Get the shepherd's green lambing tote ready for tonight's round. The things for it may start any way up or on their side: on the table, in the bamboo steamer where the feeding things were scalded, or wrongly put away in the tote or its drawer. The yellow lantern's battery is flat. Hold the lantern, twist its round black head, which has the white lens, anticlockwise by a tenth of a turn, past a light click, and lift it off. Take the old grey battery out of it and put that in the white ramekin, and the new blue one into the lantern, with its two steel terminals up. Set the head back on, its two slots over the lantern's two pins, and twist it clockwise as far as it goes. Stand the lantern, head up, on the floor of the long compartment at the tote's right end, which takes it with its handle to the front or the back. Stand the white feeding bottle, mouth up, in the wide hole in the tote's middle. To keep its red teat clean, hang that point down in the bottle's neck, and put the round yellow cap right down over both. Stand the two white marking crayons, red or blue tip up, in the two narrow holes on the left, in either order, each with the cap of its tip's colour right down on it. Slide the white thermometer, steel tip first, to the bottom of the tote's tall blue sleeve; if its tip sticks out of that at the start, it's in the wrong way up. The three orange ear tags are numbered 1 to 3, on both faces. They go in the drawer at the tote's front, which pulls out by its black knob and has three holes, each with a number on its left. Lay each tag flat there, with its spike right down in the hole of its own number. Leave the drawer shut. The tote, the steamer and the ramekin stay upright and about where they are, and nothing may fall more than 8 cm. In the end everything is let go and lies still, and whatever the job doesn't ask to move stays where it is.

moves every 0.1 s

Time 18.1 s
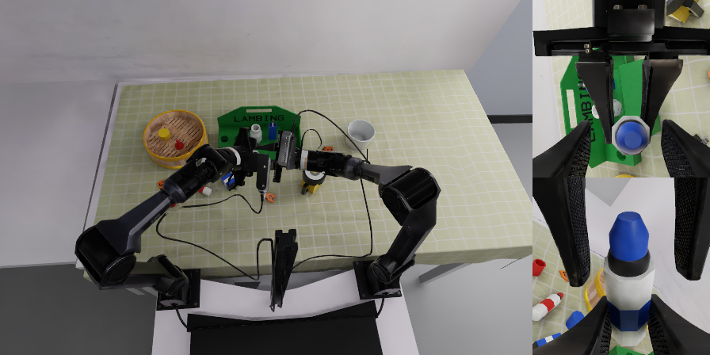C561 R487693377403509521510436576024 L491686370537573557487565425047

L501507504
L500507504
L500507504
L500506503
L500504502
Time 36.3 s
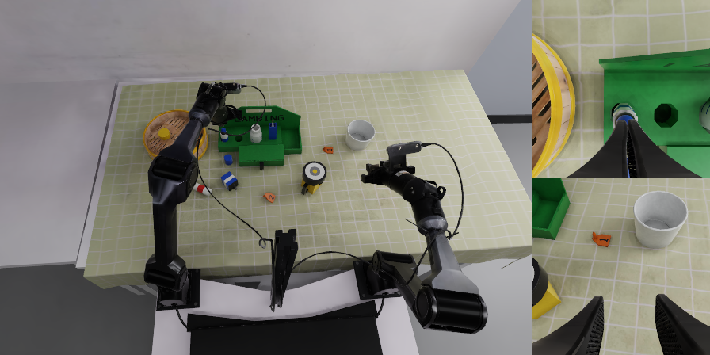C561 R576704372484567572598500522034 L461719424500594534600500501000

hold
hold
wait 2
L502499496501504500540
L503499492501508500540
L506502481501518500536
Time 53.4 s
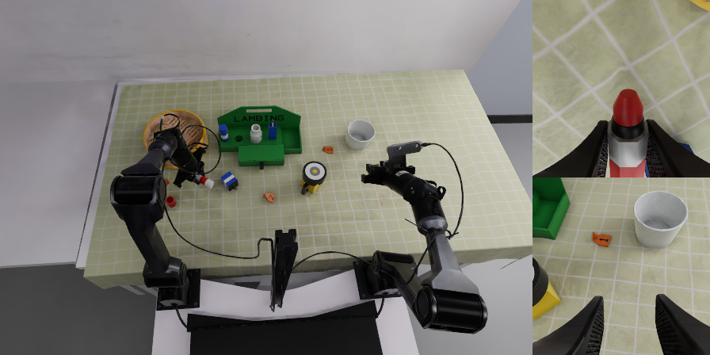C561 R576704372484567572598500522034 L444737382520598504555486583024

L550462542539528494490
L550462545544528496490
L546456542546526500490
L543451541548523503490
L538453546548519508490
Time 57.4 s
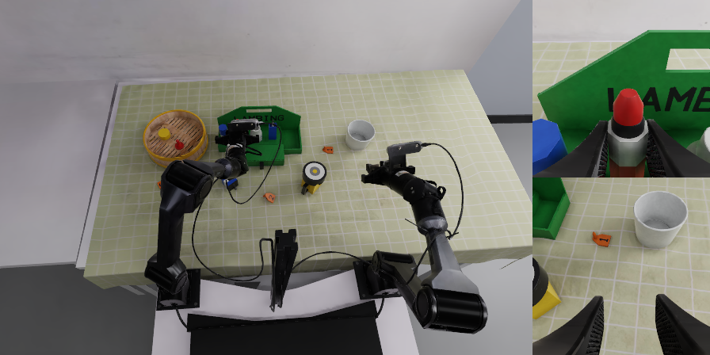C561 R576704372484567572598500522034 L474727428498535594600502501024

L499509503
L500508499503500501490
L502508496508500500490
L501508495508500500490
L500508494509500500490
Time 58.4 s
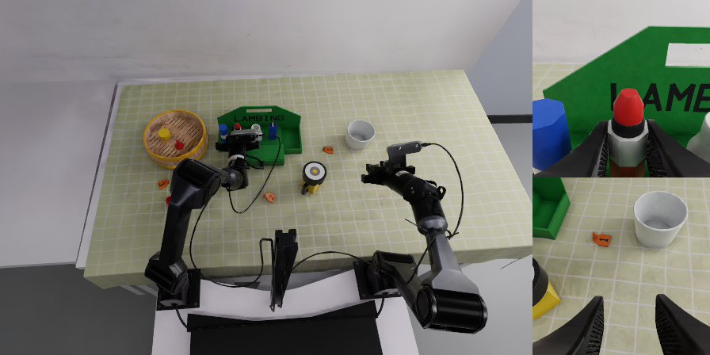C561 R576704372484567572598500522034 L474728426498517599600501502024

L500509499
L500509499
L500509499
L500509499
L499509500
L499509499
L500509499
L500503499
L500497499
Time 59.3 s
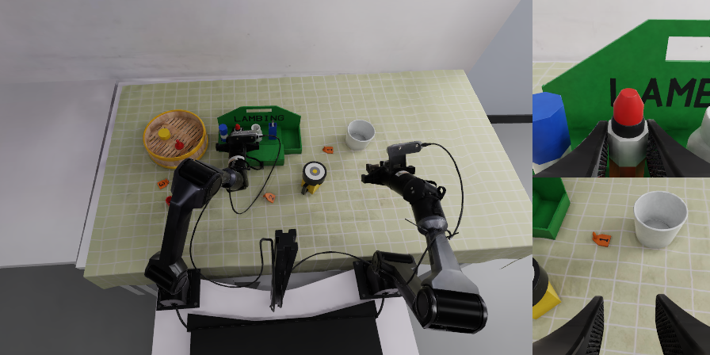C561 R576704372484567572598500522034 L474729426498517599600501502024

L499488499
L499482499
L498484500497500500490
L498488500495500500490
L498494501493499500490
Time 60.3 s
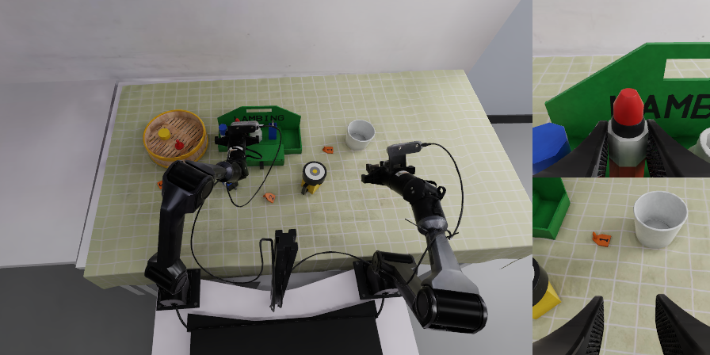C561 R576704372484567572598500522034 L474724427498529596600503501024

L499498500491500500490
L500498500492500500490
L500498499495500500490
L500498499497500500490
L501497499
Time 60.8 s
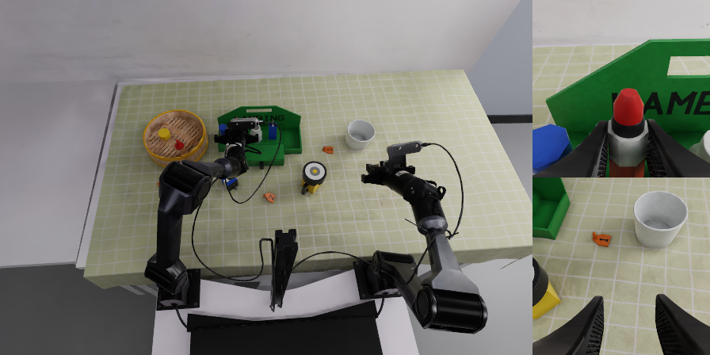C561 R576704372484567572598500522034 L474725427497535594600504502024

L501497499
L501497499
L501497499
hold
hold
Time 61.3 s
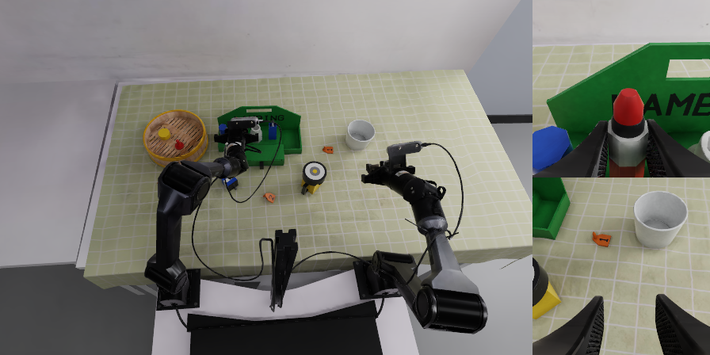C561 R576704372484567572598500522034 L474724427497536593600503502024

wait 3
L500503500
L501506500
L502508499
L502508499
L501511499
L501513500
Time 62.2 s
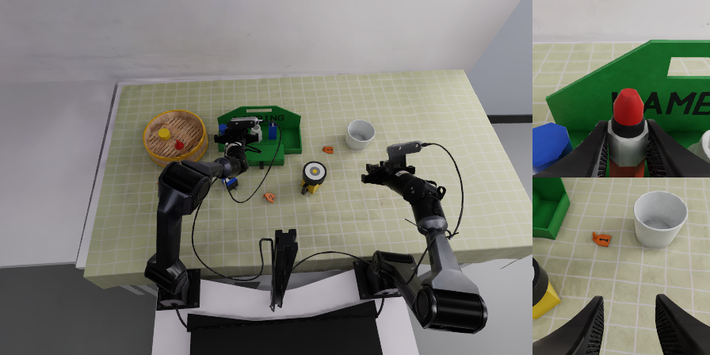C561 R576704372484567572598500522034 L474724427497537593600502502024

L501512500
L501512499
L500513498
L500512497
L500512499
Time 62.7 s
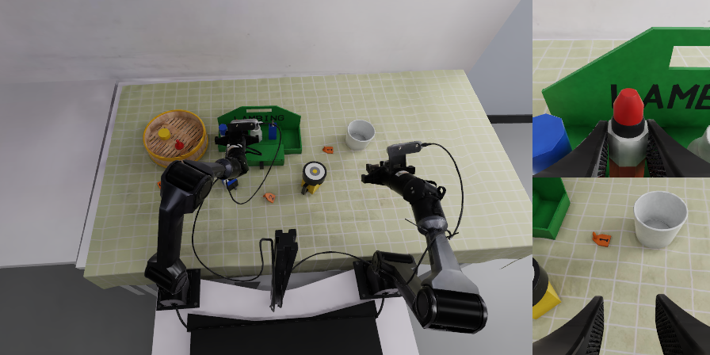C561 R576704372484567572598500522034 L474727427497536593600502502024

L500511501
L500509503
L500508505
L501507501504501500490
L502507497509501500490
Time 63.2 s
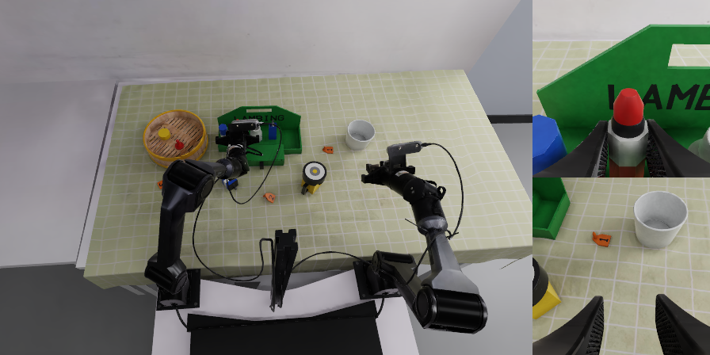C561 R576704372484567572598500522034 L474728428498534594600502502024

L502507496509501500490
L500507494511501500490
L502507492512501500490
L502509493511501500490
L502512495508501500490
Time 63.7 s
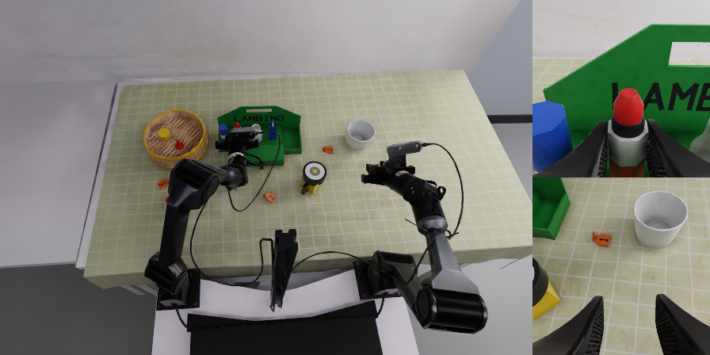C561 R576704372484567572598500522034 L474729427498520598600501502024

L503511497505501500490
L502508498
L502506498
L502505498
L502505498
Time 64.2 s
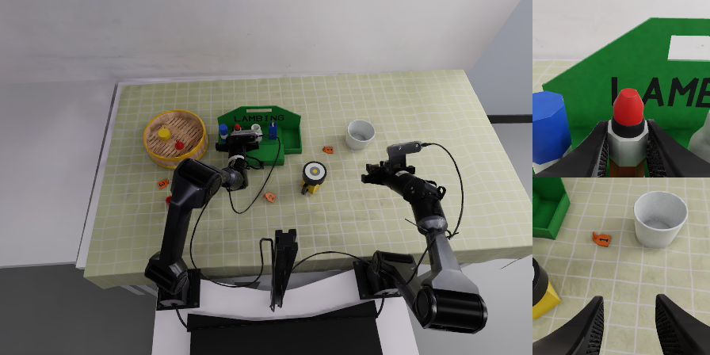C561 R576704372484567572598500522034 L474730426498517598600501502024

L502505498
L502505499
L501504499
L501502499
hold
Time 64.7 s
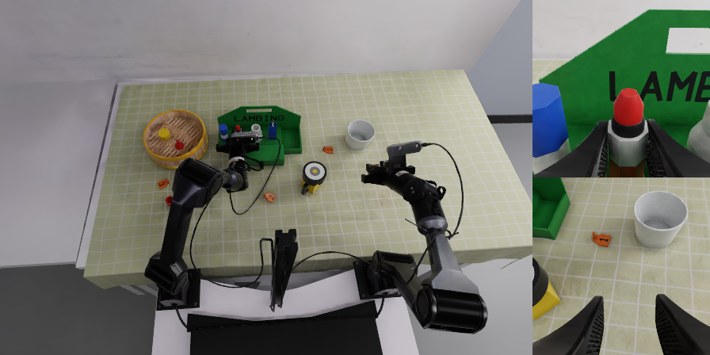C561 R576704372484567572598500522034 L474731426498517599600501502024

hold
L500500499500500500514
L500500499500500500511
L500500499500500500509
hold
hold
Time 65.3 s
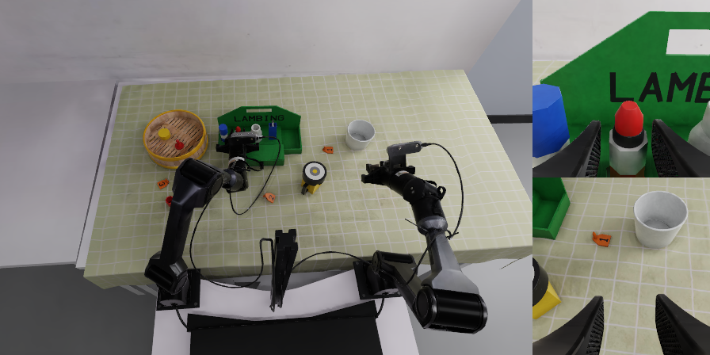C561 R576704372484567572598500522034 L474731426498516599600501502034

hold
L500496493
L500491486
L499479471499500500500
L497468461499500499500
L487462460493503496500
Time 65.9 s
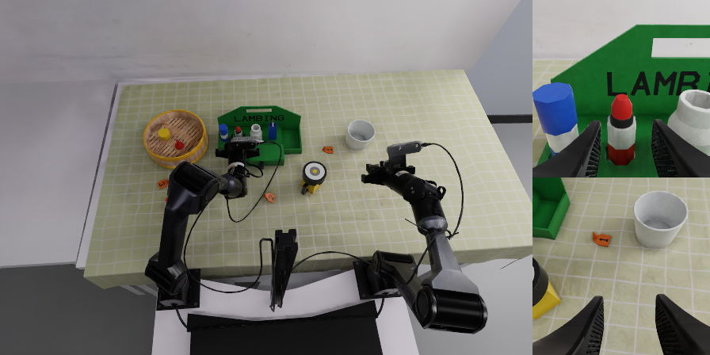C561 R576704372484567572598500522034 L475725416501519598600501499034

L479462464488506494500
L471475480480508494500
L467489495476509496500
L460500504473507499500
L456505507473505502500
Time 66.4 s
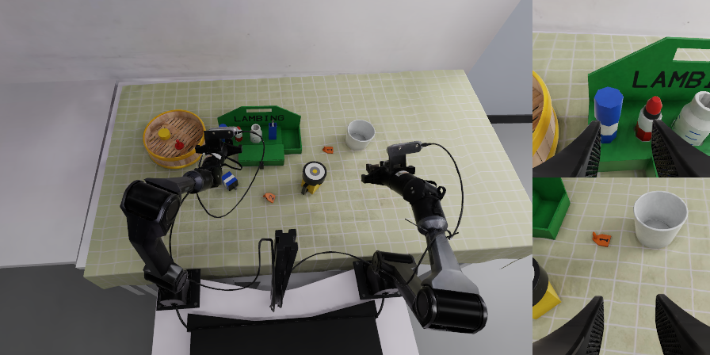C561 R576704372484567572598500522034 L462717410511544589599492492034

L446502501473503504500
L437500495472501506500
L427502490471498507500
L421506489469496508500
L430515497473495508500
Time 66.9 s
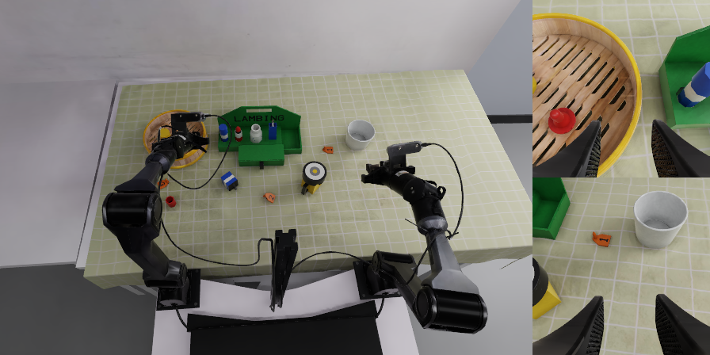C561 R576704372484567572598500522034 L435718409505574567600496496034

L441522505477496507500
L460524507483497504500
L473520505487498502500
L485511502493499501500
L492505501496499501500
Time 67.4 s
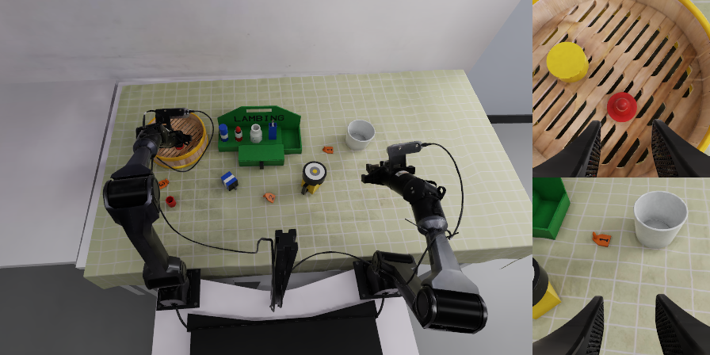C561 R576704372484567572598500522034 L422725411500585552600501500034

L496502499
L497500499
L497500499
L498500500
hold
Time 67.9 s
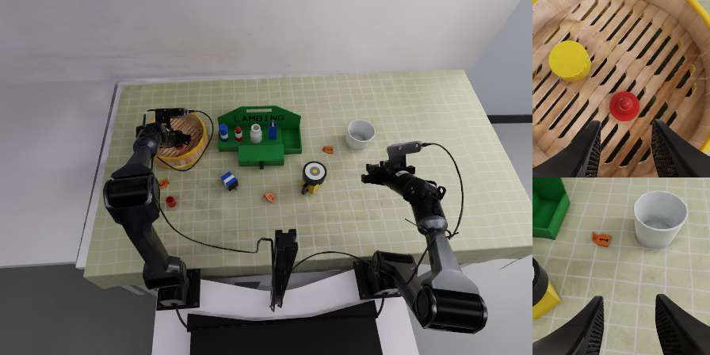C561 R576704372484567572598500522034 L421725411499586551600501500034

hold
hold
hold
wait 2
L500507505500501500500
L500514509
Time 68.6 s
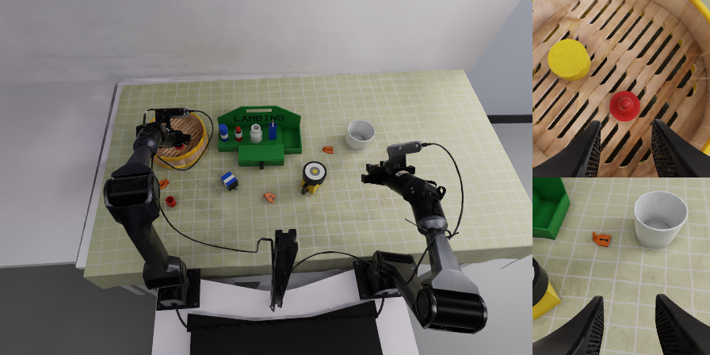C561 R576704372484567572598500522034 L421727412499587550600501500034

L501522515
L502525519
L502520519503501499500
L502515515503501499500
L502506511503501500500
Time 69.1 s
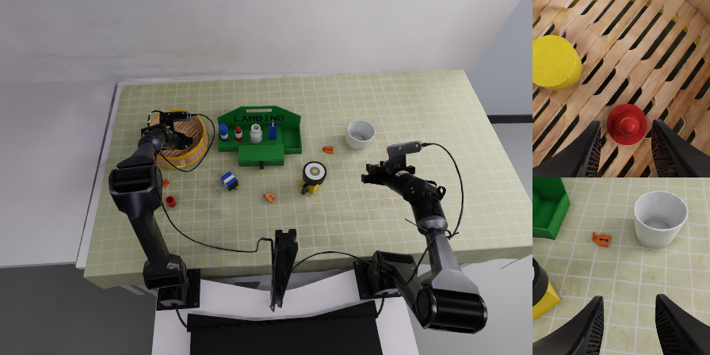C561 R576704372484567572598500522034 L421736416500588548600500500034

L502500507503501500500
L501497505
L501497504
L501497504
L501497504
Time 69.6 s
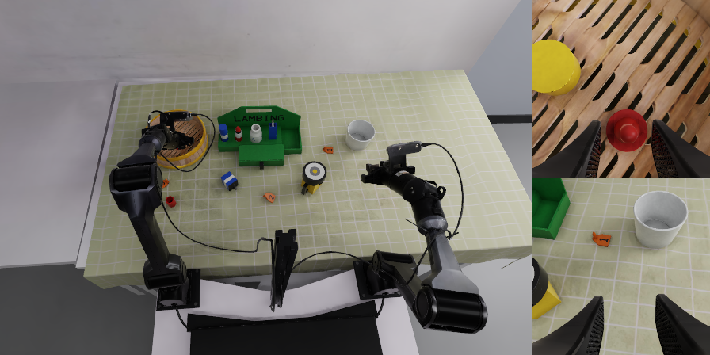C561 R576704372484567572598500522034 L421737417500587549600500499034

L501498503
L501498502
hold
hold
hold
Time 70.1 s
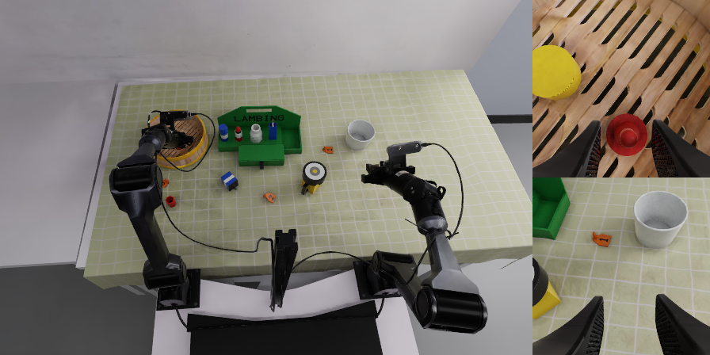C561 R576704372484567572598500522034 L421736418500586550600500499034

R495497503499502504520 L501500500500500500466
R491494507498503508520 L501500500500500500466
R479484515496507520511 L501500500500500500480
R469478522493509528500 L501500500500500500490
R457472527489511537500 L501491500500500500490
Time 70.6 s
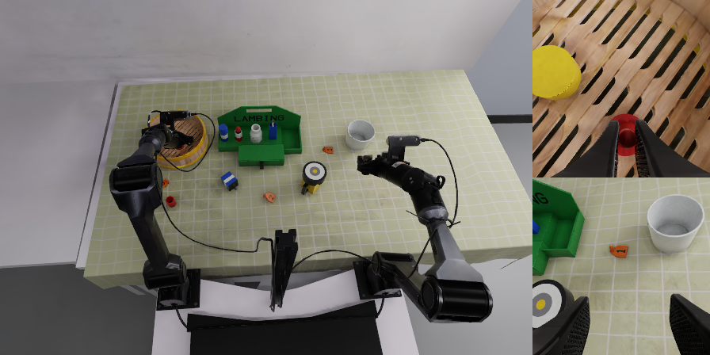C561 R570699377476567570597521514054 L421736418500586550600500499010

R449469529486513543500 L500482499500500500490
R442469528481513545500 L510466497499497495490
R438467526479512545500 L519452495499493489490
R435469522475511544500 L542456491496486476490
R434470519473510543500 L562466488494479465490
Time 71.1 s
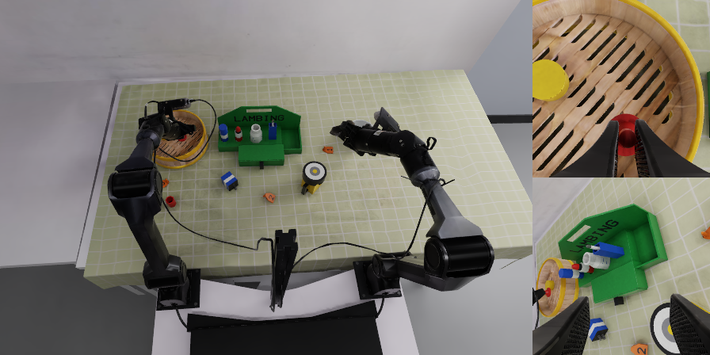C561 R546687388448563558568571483054 L428723418508586551599486509010

R432471514470509541500 L576476483490476456490
R431471510468508538500 L580479481487475453490
R438475505470506532500 L580476479484476453490
R445478502472504527500 L579473477482477453490
R460484499479502519500 L578469474478479454490
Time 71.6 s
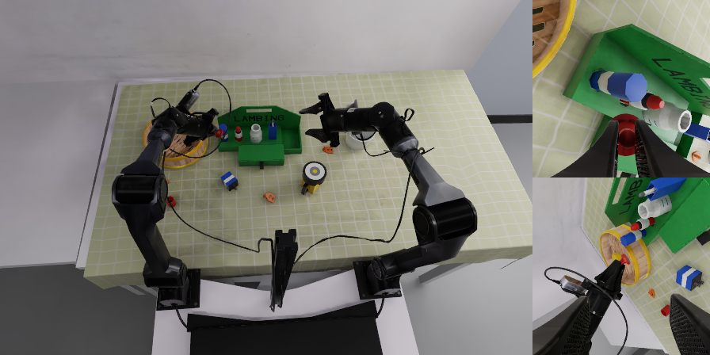C561 R522677393427555541529578445054 L459713413542577547564438545010

R472488497485500513500 L577465472476480454490
R484493496492499507500 L574460469473483455490
R491495497497499504500 L572456468472485455490
R494496497 L567452466470488456490
R495496497 L563450465468490456490
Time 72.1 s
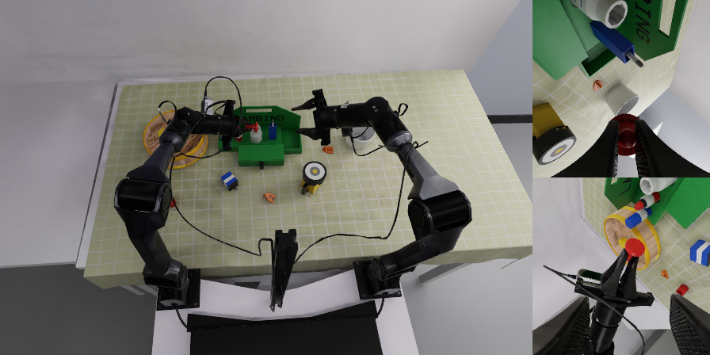C561 R517676392424553536522575438054 L488697405573556540506436577010

R496497497 L553452467470493461490
R497497497 L544455469473496466491
R497497498 L531466475480499476490
R498498498 L521475481485500483491
R499498499 L511485486491501490490
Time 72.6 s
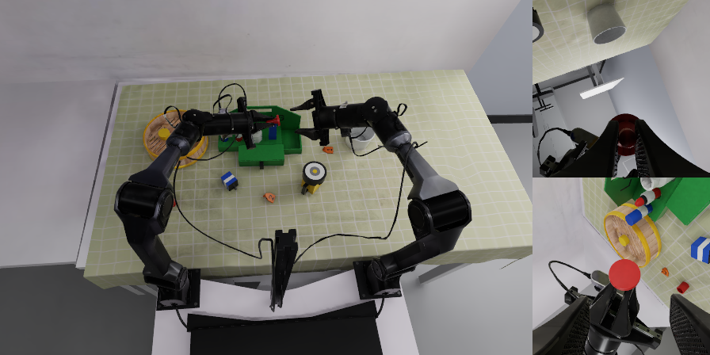C561 R516675392423553536522575438054 L502684398587535534480463590010

L506492490495502495491
L503495491498502497490
L503496491498503498490
L503496491499503498490
L503496492499503498491
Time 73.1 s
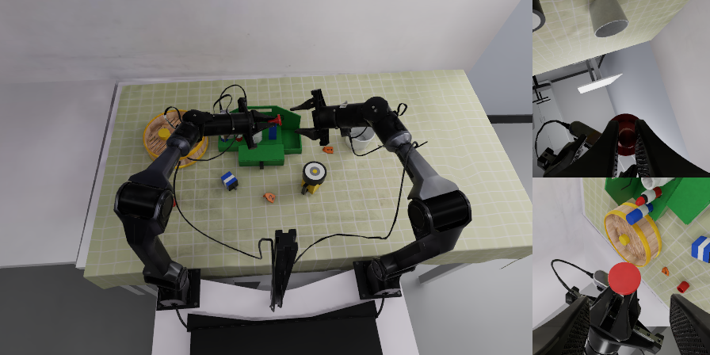C561 R516675392423553535522575438054 L503683397588534533479465591010

L502497493
L501498496
L501499498
hold
hold
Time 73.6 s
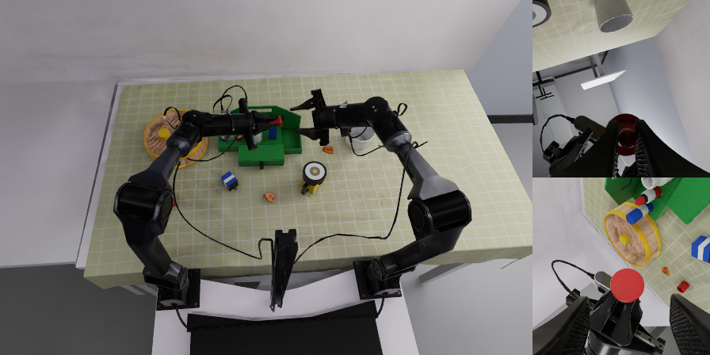C561 R516675392423553535522575438054 L503682396589533531480466592010

hold
R496503502
R492505505
R487509508
R484512511500501499500
R483513512
R483513512
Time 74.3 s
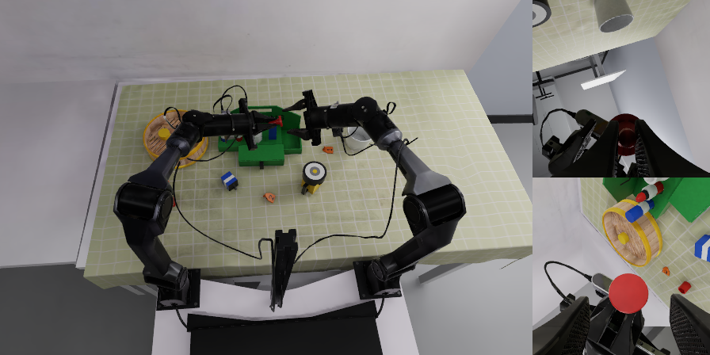C561 R510678394422553534523575438054 L503682396589533531480466592010

R486512512
R489511510
R494508508
R497505506
R499502504
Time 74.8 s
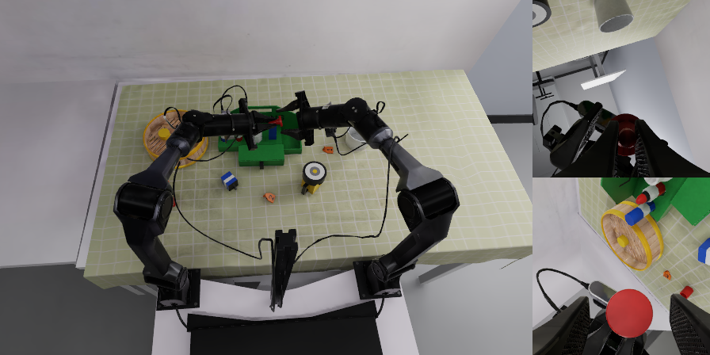C561 R507681395423553535523574437054 L503682396589533531480466592010

R499502504
R500502503
R500502503
R500502503
R500502502
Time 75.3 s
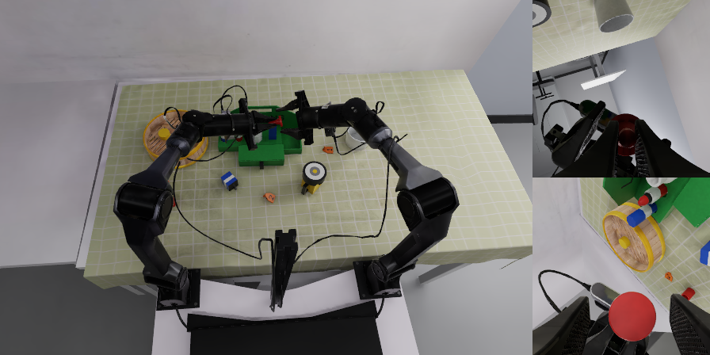C561 R507681396423553535523575438054 L503682396589533531480466592010

hold
hold
hold
R500500500500500500460
R500500500500500500460
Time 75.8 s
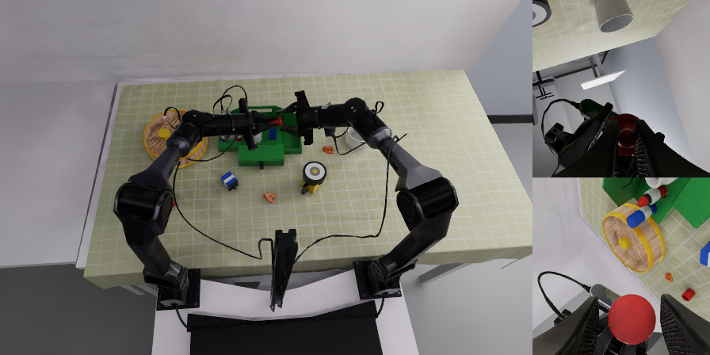C561 R507681396423553535523575437036 L503682396589533532480466592010

R500500500500500500460
R500499500501500500470
R500500500501500500470
R500500500500500500470
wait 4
L500501499500500501514
L500501499500500501510
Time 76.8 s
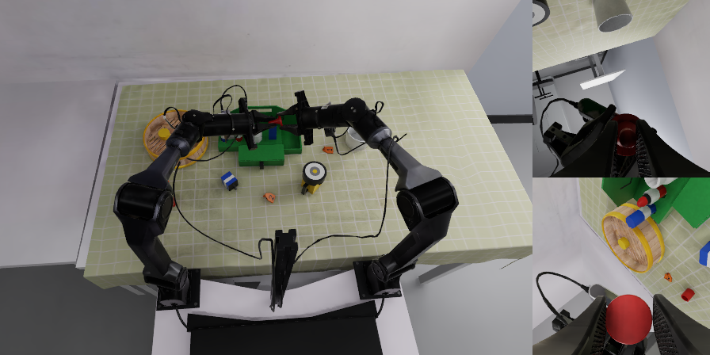C561 R507681396423553536523575437031 L504682396589533532480466592016

L500501499500500500508
hold
L498501501
L498501501
L489498499
L481496497
L463492492501499502500
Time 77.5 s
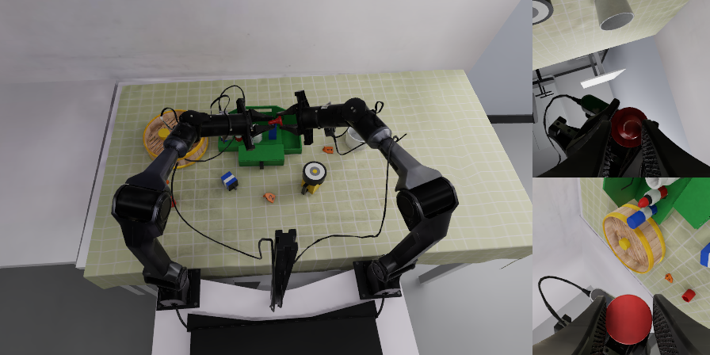C561 R507681397423553536523575438031 L501681394589533532480466592020

L449490489503500504500
R498503501503497497490 L439511501512501518500
R495506504506495493490 L435533514522501531500
R490513511513488484490 L432548523528504542500
R486520517519482477490 L430551527530506546500
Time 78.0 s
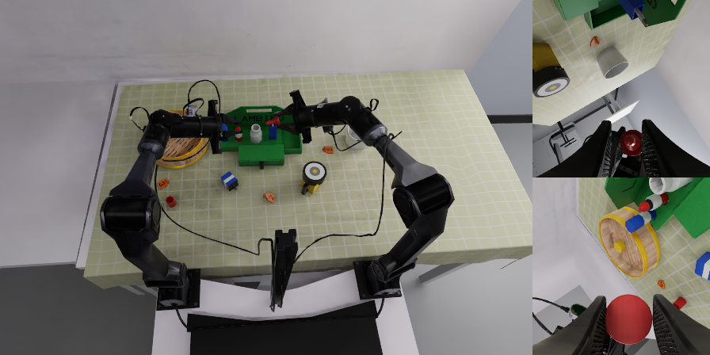C561 R504683399425557535534577446031 L477688395577552538498443582020

R483526523525477470490 L425548529528508548500
R482530526528474466490 L421544530527510548500
R482530529530473464490 L418544534523513549500
R483530531530473464490 L417545537520515549500
R484528532531473464490 L418546541517518549500
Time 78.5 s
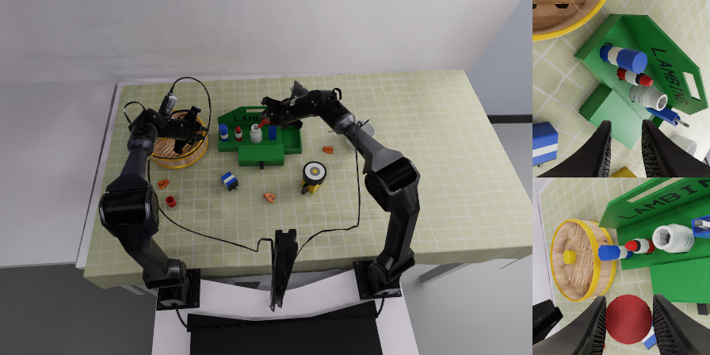C561 R496696409442573536577564497031 L447706405542578547553437557020

R484526533531473464490 L418547543514520549500
R484524533531474463490 L419545543511523549500
R484522534531474463490 L419542542509525548500
R486522529527478467490 L427535536507524543500
R488521525523482472490 L436529531505523538500
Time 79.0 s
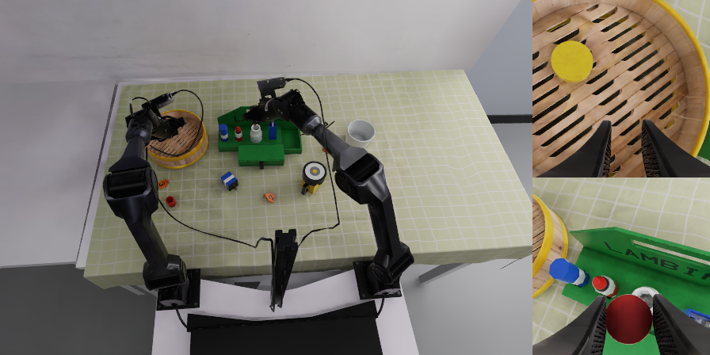C561 R488708421462578549588515545031 L418724418506588548595480526020

R494520516515490482490 L453520523504517528500
R498517511509495491490 L467513518503512520500
R500508507505498498490 L481506512503506511500
R500503505503499500490 L489501509503503506500
R501500504 L492500507503501503500
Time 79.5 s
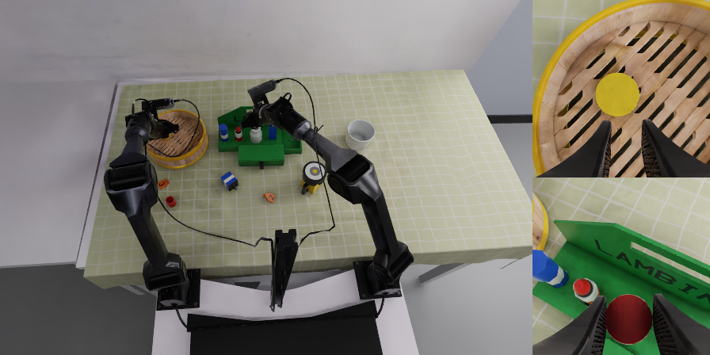C561 R487714424466578553585501552031 L409728421495587548599499511020

R501498503 L493500507
R501499503 L494500506
R501499503 L494500506
R501498503 L495501505
R501498502 L497501503
